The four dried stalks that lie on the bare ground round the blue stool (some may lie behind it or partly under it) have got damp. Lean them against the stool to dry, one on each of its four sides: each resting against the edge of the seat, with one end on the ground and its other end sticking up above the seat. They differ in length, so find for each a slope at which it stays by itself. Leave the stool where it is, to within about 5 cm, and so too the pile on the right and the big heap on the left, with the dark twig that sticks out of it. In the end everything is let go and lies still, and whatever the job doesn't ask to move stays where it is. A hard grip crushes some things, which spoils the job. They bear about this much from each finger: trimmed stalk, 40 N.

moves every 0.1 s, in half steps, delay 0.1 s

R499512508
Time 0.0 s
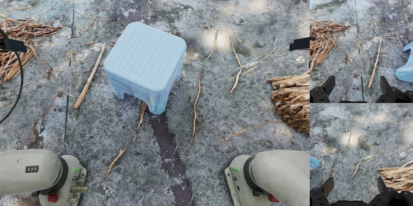C569 R609617342499587549600500502088e595574192 L390619342500588548600500499088e407574192

R500526517496498500500
R502548530494496500484
R501556539494496500484
R500550536496496500487
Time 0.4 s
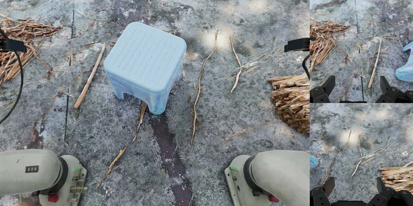C569 R609625347498589545600500503076e596569197 L390619342500588548600500499088e407574192

R500550534496496500484
R501552537494496500488
R500560540494496500490
R499536527
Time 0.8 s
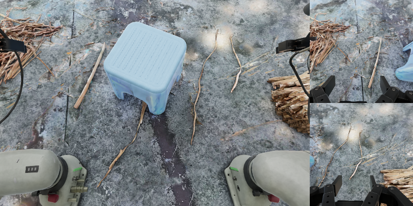C569 R609637354498591541600500506060e598560208 L390619342500588548600500499088e407574192

R500532523498498499487
R499544527496496499487
R498566540494496500490
R500540530
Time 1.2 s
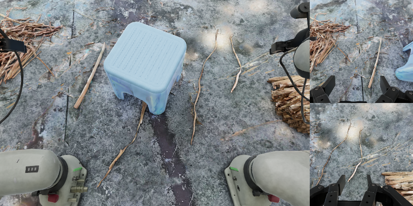C569 R609648359497593538600499508047e600554219 L390619342500588548600500499088e407574192

R499530525497498501490
R499542527496496500490
R498566540494496500493
R499540532
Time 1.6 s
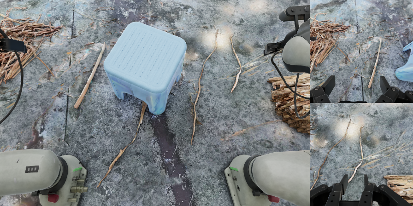C569 R609657365497594534599500510037e601549233 L390619342500588548600500499088e407574192

R499530525497498501500
R499542525497496501500
R499566538496496500500
R498542529
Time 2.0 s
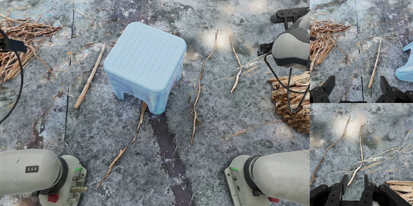C569 R608668372496595532599500512037e601547249 L390619342500588548600500499088e407574192

R499532525498496499500
R500540528496496500500
R499566538494496500500
R499542532
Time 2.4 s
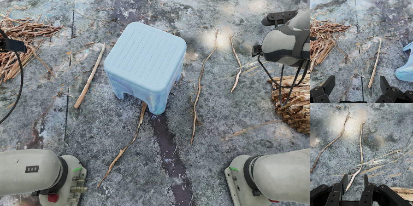C569 R608677377496596529599500515037e600547262 L390619342500588548600500499088e407574192

R499534525
R499542525497498501500
R499564538496496500500
R499542532
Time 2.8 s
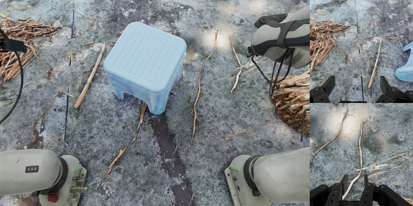C569 R608688383495596526599500517037e596550277 L390619342500588548600500499088e407574192

R500526523500498500500
R498524516498498499500
R499538521
R501532522498498499500
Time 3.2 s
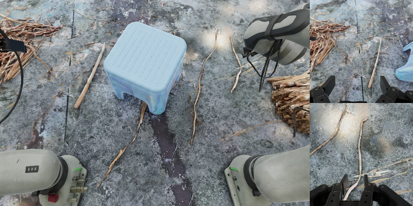C569 R608693386495597525598500518037e594553285 L390619342500588548600500499088e407574192

R501520515
R501512509
R499514508
R501514509
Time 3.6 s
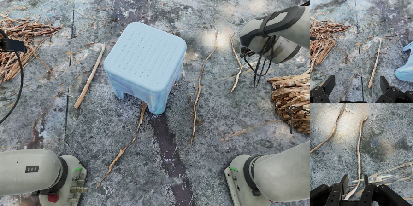C569 R608697388495597525598500519037e592556291 L390619342500588548600500499088e407574192

R500512511498498499500
R501512509
R499512508
R500510504
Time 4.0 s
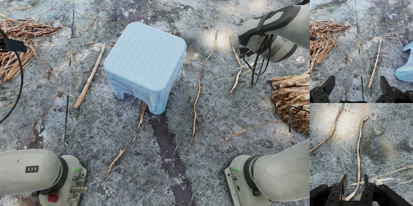C569 R608699390495597524598500520037e592557294 L390619342500588548600500499088e407574192

R500504504
hold
hold
hold
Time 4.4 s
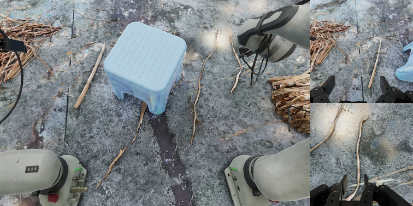C569 R608700390495597524598500520037e592558296 L390619342500588548600500499088e407574192

hold
R499516502
R498532506
R499544508
R498540510
R499534508
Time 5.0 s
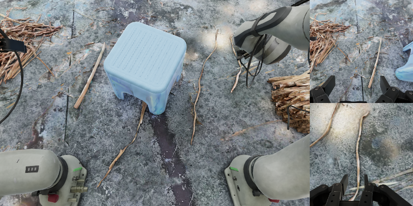C569 R607707391495597523598500520037e592561300 L390619342500588548600500499088e407574192

R499530508
R500526506
R500520504
R500514504
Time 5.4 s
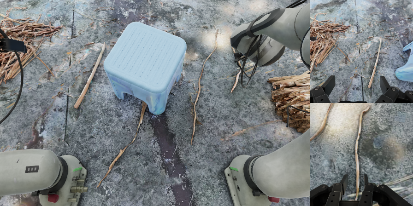C569 R607713392495597524598500520037e593565305 L390619342500588548600500499088e407574192

R501512503
R500508504500500500464
R501504503500500500464
R501502503500500500467
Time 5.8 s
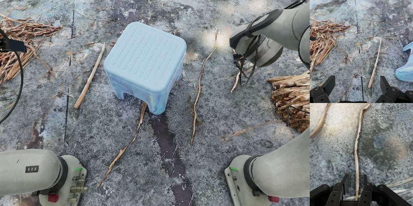C569 R607715392495597524598500520024e593566306 L390619342500588548600500499088e407574192

R500502500500500500476
R500502500500500500485
R500500500500500500493
R500500500500500500493
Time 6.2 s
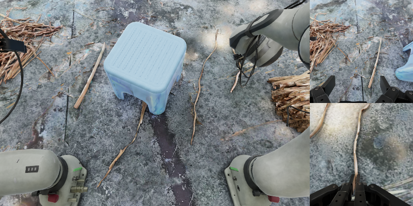C569 R607715392495597524598500520007e593565305 L390619342500588548600500499088e407574192

R500500500500500500493
R500490500
R500478500
R500452500
R500434496
R498426495
R498430493
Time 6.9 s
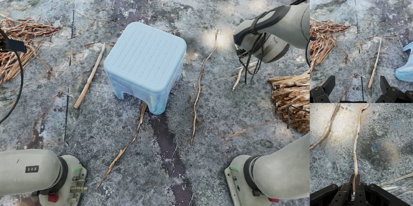C569 R607702393495597524598501520007e592560299 L390619342500588548600500499088e407574192

R500452496
R500468496
R501490496
R500496496
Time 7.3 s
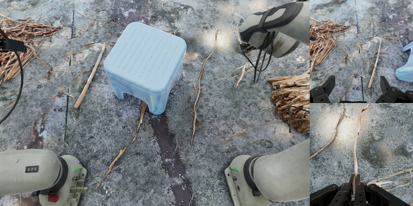C569 R607695393495597524598500520007e592557292 L390619342500588548600500499088e407574192

hold
hold
hold
hold
hold
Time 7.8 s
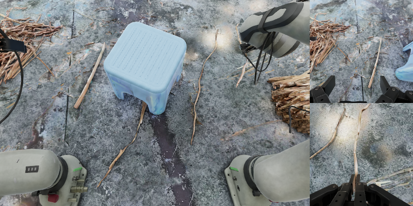C569 R607695392495597524598500520007e592556292 L390619342500588548600500499088e407574192

hold
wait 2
R490492505497502503493
R480484508493504508493
R455464518486508514493
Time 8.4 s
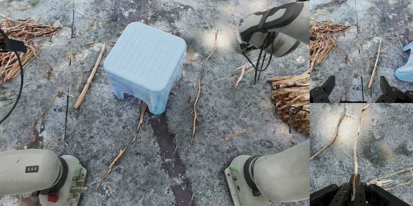C569 R605693393493597521598503518007e592556292 L390619342500588548600500499088e407574192

R441452521480512520493
R425442526475512523493
R424444527473512522493
R429456525477512517493
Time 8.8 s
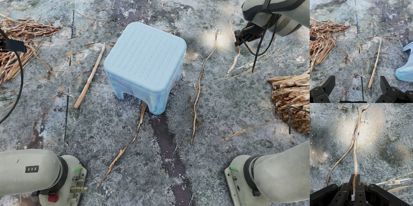C569 R590682397479598506598521506007e591556292 L390619342500588548600500499088e407574192

R435468521482510515493
R441472517484510515493
R441470517482510515493
R438470518482510515493
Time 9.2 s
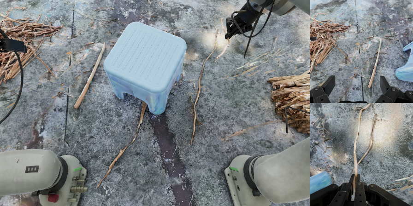C569 R577675400469595495595531495007e590559296 L390619342500588548600500499088e407574192

R434474516482510515493
R462486512490506509493
R462486512488504509493
R444484507485508512493
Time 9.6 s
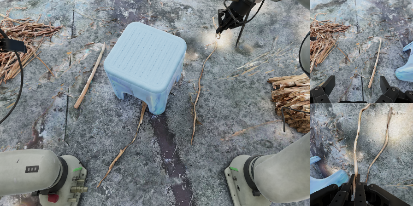C569 R567671402462591487592537486007e588562301 L390619342500588548600500499088e407574192

R427478514482510515493
R457490512490506509493
R459494506488506509493
R441490504485510512493
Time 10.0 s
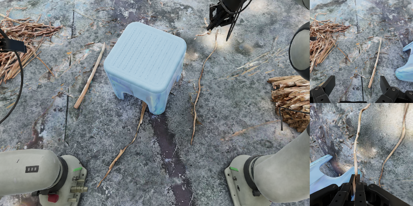C569 R556668403454587481588541476007e587566305 L390619342500588548600500499088e407574192

R423488506483510513493
R457496508488506509493
R458500504488506509493
R442500500485510512493
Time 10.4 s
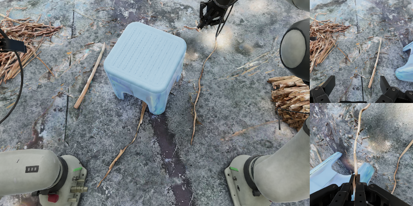C569 R545666403447581475583544466007e585569309 L390619342500588548600500499088e407574192

R422502499483510513493
R454504502488506509493
R461506501488504509493
R447508493483508511493
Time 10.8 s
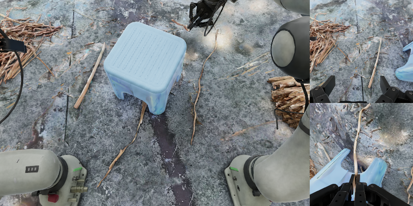C569 R533667402441574469578544456007e583573312 L390619342500588548600500499088e407574192

R426518492481510512494
R456514499491506507493
R468510499493504506493
R468508495488506509493
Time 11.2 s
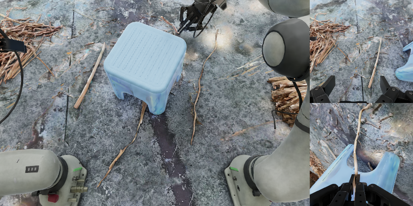C569 R523670401435568465574544448007e582577315 L390619342500588548600500499088e407574192

R460518492486506508494
R468518499492504505493
R477506500494504504493
R481502499496502505493
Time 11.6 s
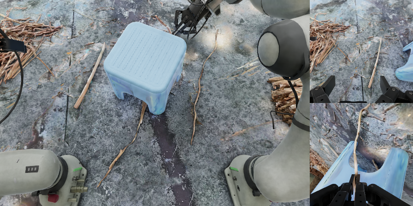C569 R516673399432563462570542442007e581580317 L390619342500588548600500499088e407574192

R485506499496502505493
R485506499496502505493
R485504499
R485506501497502503494
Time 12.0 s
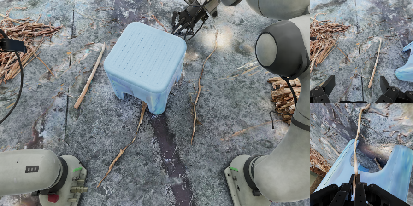C569 R514675397430560461569542441007e581581318 L390619342500588548600500499088e407574192

R487506501494504504493
R490506503
R495500502
R497496503
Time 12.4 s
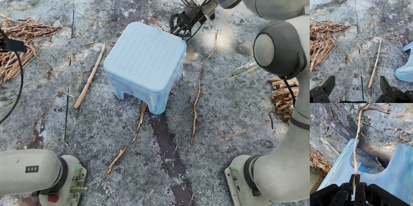C569 R512676397429559461568541439007e580582319 L390619342500588548600500499088e407574192

R497496503
R499498502
hold
hold
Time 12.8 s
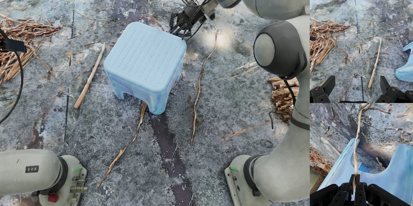C569 R512676397429558461567541438007e580582319 L390619342500588548600500499088e407574192

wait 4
R498504499
R495508496501500498493
R495510496
R495510496
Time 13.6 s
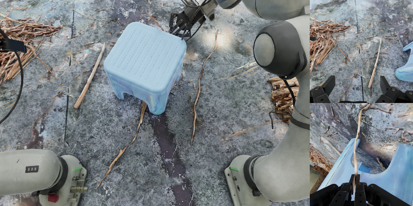C569 R511677397429558461567541439007e580582319 L390619342500588548600500499088e407574192

R499508497
R501506498
R499504497503500499526
R499502497503500499526
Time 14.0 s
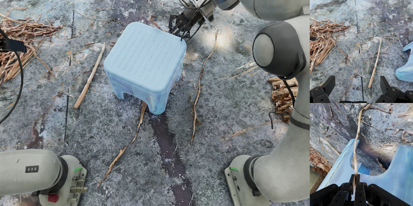C569 R511678397429559461568541439009e580582319 L390619342500588548600500499088e407574192

R499502497501500498524
R501500498501500498516
R511494504501500498511
R518486509
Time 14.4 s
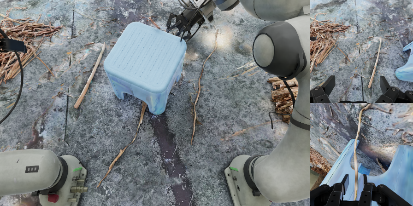C569 R511678397429559462568541439034e581582319 L390619342500588548600500499088e407574192

R539466521500500500506
R555452529
R556454527
R540466519
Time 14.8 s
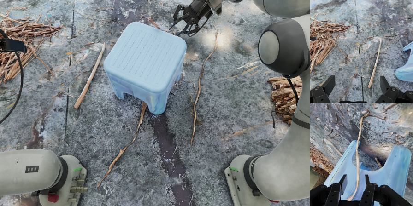C569 R521669402429559462567542439040e584581319 L390619342500588548600500499088e407574192

R512488507
hold
hold
hold
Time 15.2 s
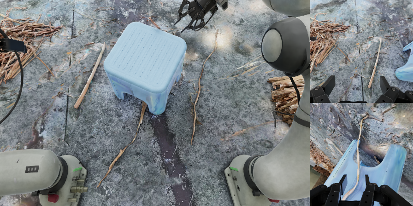C569 R523667403429559462568541439040e585581319 L390619342500588548600500499088e407574192

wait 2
R512504490502500494500
R525510479504498489500
R538514461510498484500
R545518453513496481500
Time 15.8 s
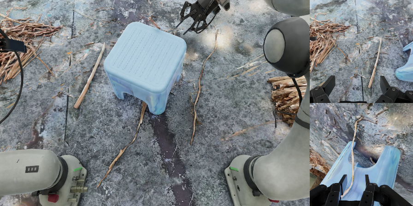C569 R529670398436567463572538442040e585575314 L390619342500588548600500499088e407574192

R546518451512496479500
R542518449511496481500
R541522447511496481500
R543526441514496480500
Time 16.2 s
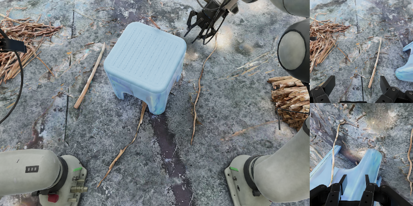C569 R539674388448579468579531448040e584566304 L390619342500588548600500499088e407574192

R526514463509498486500
R523516461509498486494
R532524454511494483494
R536530437514494480495
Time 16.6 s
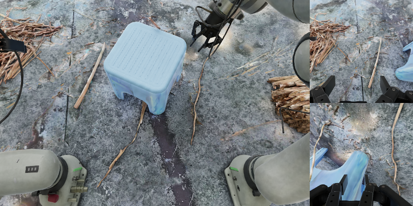C569 R544677380457586471584526452034e585560296 L390619342500588548600500499088e407574192

R520516456509496486500
R521520459509496486500
R524528453513494483500
R524534434516494480500
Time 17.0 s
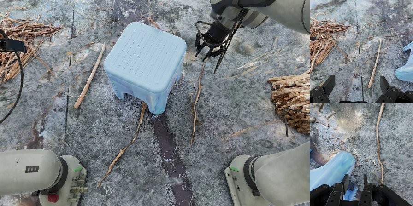C569 R549682371469592477588519457034e586555287 L390619342500588548600500499088e407574192

R514518456511498487500
R511524464509498486500
R511534457513494483500
R508544439516494478500
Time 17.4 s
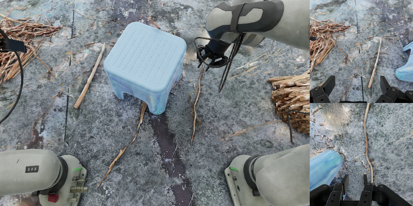C569 R552689359482597486592511463034e587551279 L390619342500588548600500499088e407574192

R504522461511498487500
R505520474508498490500
R502524477508496490500
R497530467510496489500
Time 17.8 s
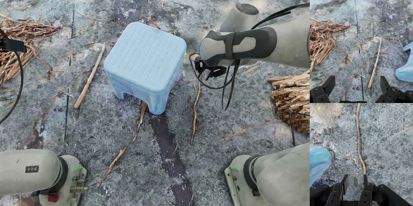C569 R553693354490599491593506465034e587550275 L390619342500588548600500499088e407574192

R495522473510498491500
R504512482507498492500
R503512486504498495500
R498510489503498497500
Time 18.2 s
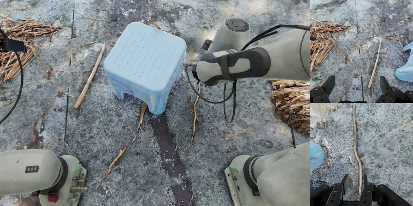C569 R552697349496600496594503467034e586550274 L390619342500588548600500499088e407574192

R497510490504498495500
R498510489504500495500
R498512489504500495500
R499512491
